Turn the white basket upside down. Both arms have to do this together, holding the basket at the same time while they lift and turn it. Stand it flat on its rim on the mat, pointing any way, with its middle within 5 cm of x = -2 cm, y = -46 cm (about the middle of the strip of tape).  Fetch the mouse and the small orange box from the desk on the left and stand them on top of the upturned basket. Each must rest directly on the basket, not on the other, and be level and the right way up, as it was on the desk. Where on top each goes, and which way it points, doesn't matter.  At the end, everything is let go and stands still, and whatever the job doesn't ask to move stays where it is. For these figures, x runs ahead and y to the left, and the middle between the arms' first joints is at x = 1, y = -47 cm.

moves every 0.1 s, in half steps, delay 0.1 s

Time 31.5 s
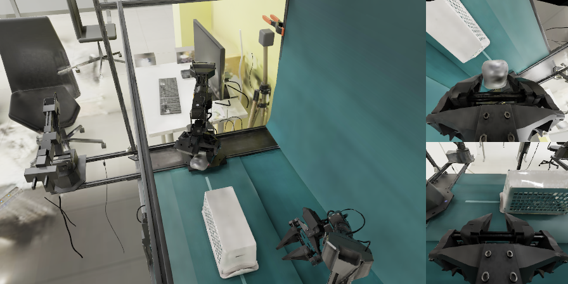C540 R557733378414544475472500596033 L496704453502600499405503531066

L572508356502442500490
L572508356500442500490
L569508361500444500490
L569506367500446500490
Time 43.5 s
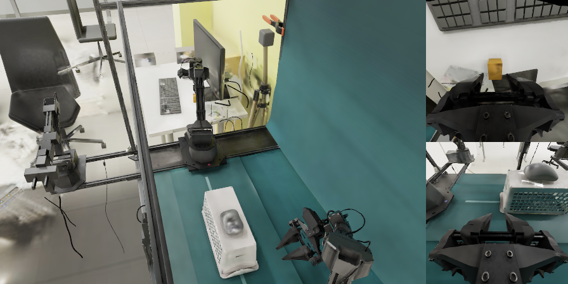C540 R557733378414544475472500596033 L481750661499600500493500600064

L500540496
L498530494496500500460
L498522494496500500460
L498520494496500500460
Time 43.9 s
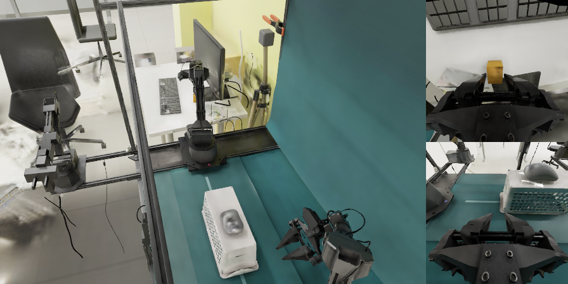C540 R557733378414544475472500596033 L481753661499600500493500600045

L498518494496500500461
L500518494496500500461
L498520494496500500461
L498518494
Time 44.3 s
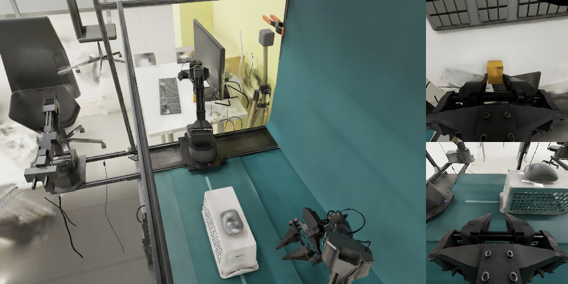C540 R557733378414544475472500596033 L481753661499600500493500600040

L498518496
L498518494
L500518494
L498520494
L500520496
L498520496
L498518494
L498518494
L498520494
L498520494
L500520494
L500518494
L498520494
L498518496
L498518496
L498490496
L500462494
L503412486496504500490
L507368484500510500490
L519350451506526500490
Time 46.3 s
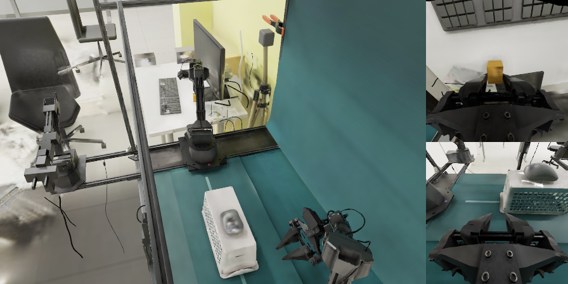C540 R557733378414544475472500596033 L481746657500600494494506600040

L532356420508542498490
L546398382506554498490
L559436361504560500490
L566458353504564500490
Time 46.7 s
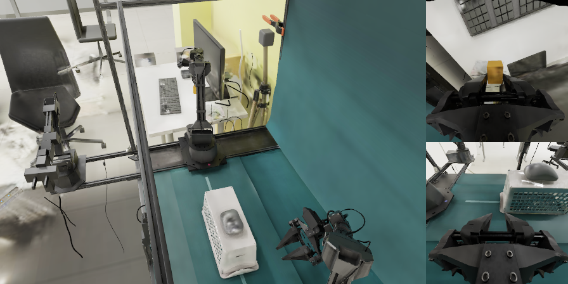C540 R557733378414544475472500596033 L486727639499600497523503597040

L564466351502564500490
L560470349500564500490
L556474351500564498490
L556476351500562498490
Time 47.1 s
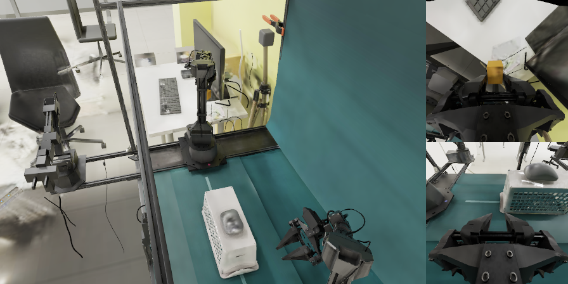C540 R557733378414544475472500596033 L496720613498600498559503580040

L558478351500564500490
L558478349500564500490
L558482349498564500490
L556484347496564500490
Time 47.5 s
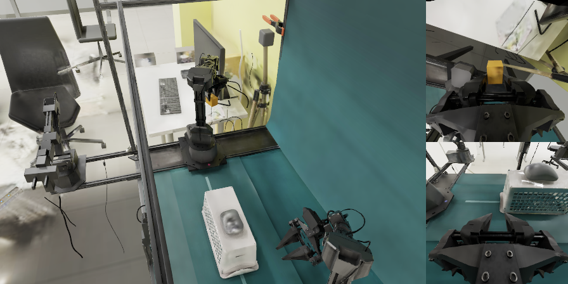C540 R557733378414544475472500596033 L506715586498600501585501553040

L554484349496564502490
L556486349494566502490
L558488349494566502490
L560490351494566504490
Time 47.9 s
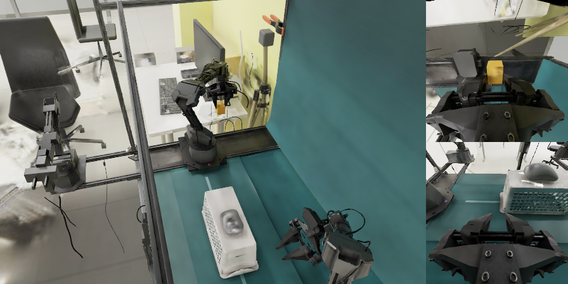C540 R557733378414544475472500596033 L516710560499600503599500516040

L562492351494566504490
L562494353494566506490
L558494355496566506490
L542494350498566508490
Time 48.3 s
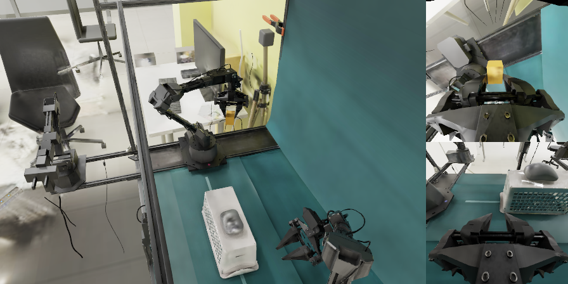C540 R557733378414544475472500596033 L527708534501600502598500479040

L530492347500566506490
L508490344500566506490
L490490341500568506490
L476490341502568506490
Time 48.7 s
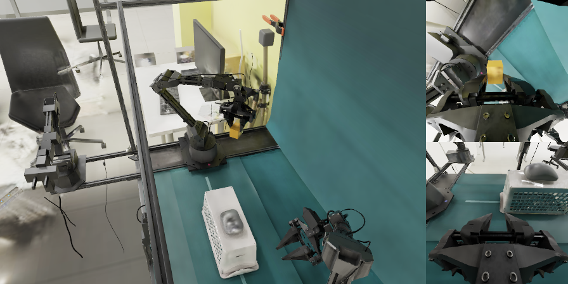C540 R557733378414544475472500596033 L529706507501600501582500443040

L468492340504566504490
L466494338504566504490
L467494336504566502490
L469494334504566502490
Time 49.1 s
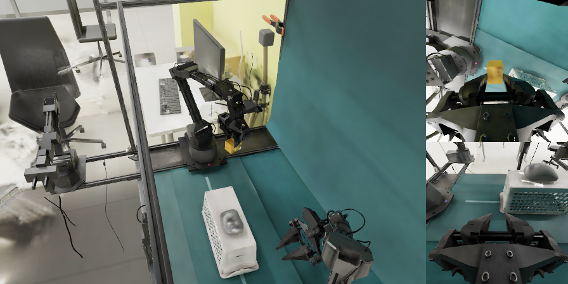C540 R557733378414544475472500596033 L523703479501600501553500415040

L469492332504564502490
L471494336504564502490
L470496340504562502490
L472506352502550500490
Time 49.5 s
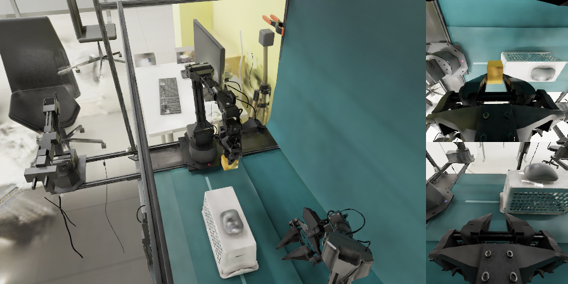C540 R557733378414544475472500596033 L518701452501600501518501402040

L471518364502540500490
L478540393504526500490
L480558415504516500490
L489566447502508500490
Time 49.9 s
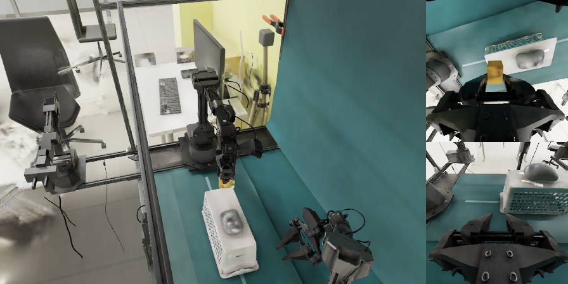C540 R557733378414544475472500596033 L515705433501600502502502400040

L490566467502506500490
L491556483
L492548492504504502490
L492532496
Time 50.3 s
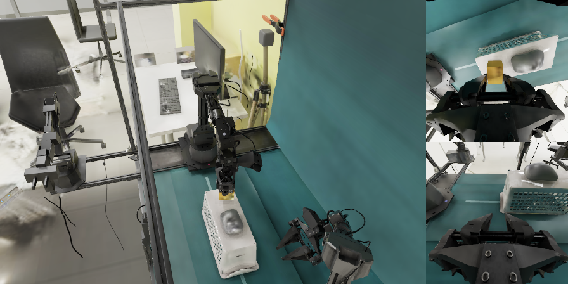C540 R557733378414544475472500596033 L515713429501600500500500400040

L492524496
L488520497504504502490
L490516497504504502490
L490516495506504502490
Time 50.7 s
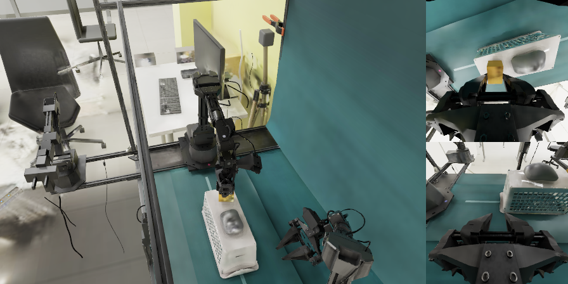C540 R557733378414544475472500596033 L515714429501600500500500400040

L490514495504504502490
L490514495
L492512496
L492512496
L492512498
L492512496
L492514498
L492512496
L490512495
L492512498
L492514498
L492518498
L492524496
L490524495
L492522498506504500490
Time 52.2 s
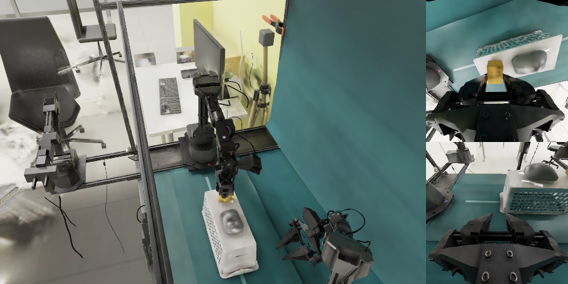C540 R557733378414544475472500596033 L515715429501600500500500400040

L492518498506504500522
L490518497506504502522
L492516498504504502519
L492516498
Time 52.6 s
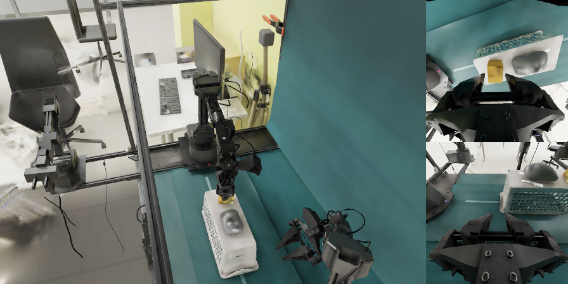C540 R557733378414544475472500596033 L515715429501600500500500400060

L490516497
L490514497
L490514497
L490496497
L490478497
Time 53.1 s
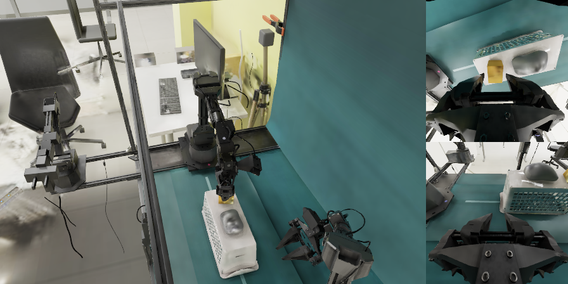C540 R557733378414544475472500596033 L515716430501600501500501400060

L490446497
L490424497
L487416509
L483416521
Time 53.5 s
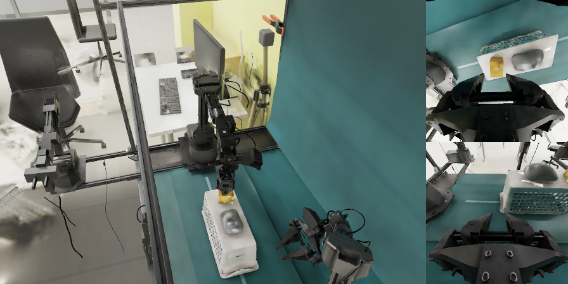C540 R557733378414544475472500596033 L514705431501600503500503400060

L483436523
L483454521
L485476509
L488488499
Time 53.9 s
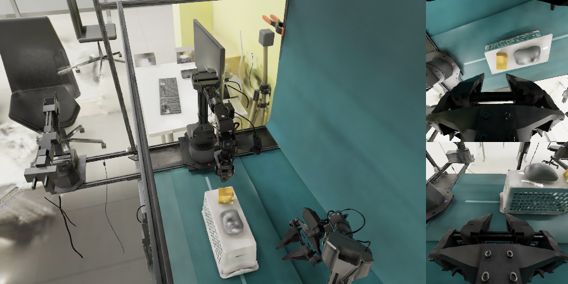C540 R557733378414544475472500596033 L513696436501600502501502400060

L488494493
L488498493
L490498491
L490498491
L490498491
L490498493
L490498491
L490498491
L490498491
L490498493
L490498493
L490498493
L490498491
L490498493
L492498494
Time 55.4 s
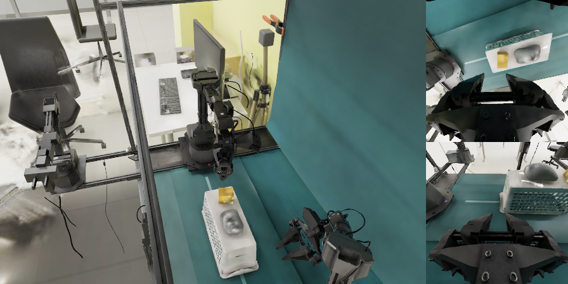C540 R557733378414544475472500596033 L513696436501600502500502400060

L496500494
L494500494
L494500494
L496500494
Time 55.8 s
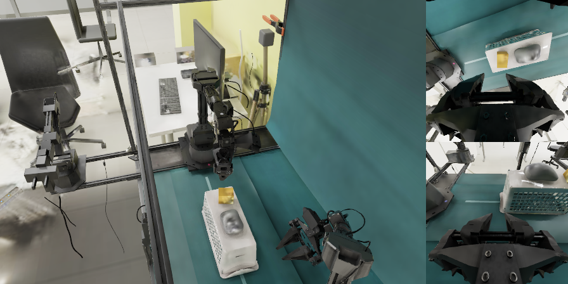C540 R557733378414544475472500596033 L513696436501600502500502400060

L496500494
L494500494
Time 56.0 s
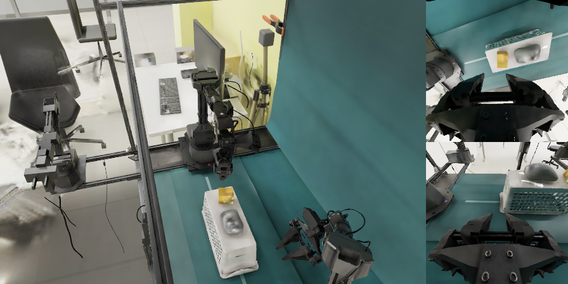C540 R557733378414544475472500596033 L513696436501600502500502400060

done
